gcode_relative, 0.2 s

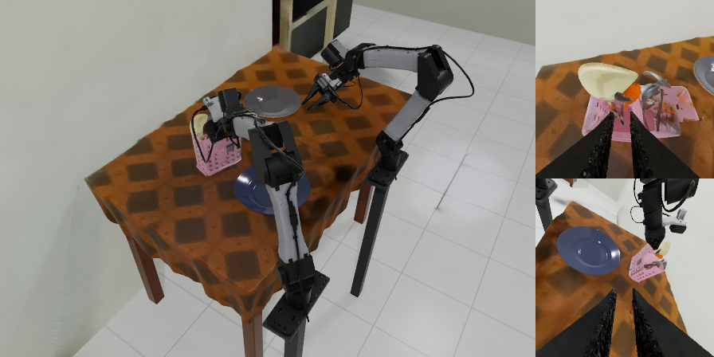R 276 -205 220, 38 80 -46, 85 -10 52, 23. L 497 19 168, 76 -25 -60, -31 -95 0, 23. Camera -258 837 983, 40 -61 -68, -84 -55 0

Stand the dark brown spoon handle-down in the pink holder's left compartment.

T1 G91 G1 X0.0 Y0.0 Z0.0 A0.0 B0.0 C0.0 S24.3
T2 G91 G1 X-24.0 Y11.2 Z11.1 A-0.6 B-1.2 C-0.7 S24.2
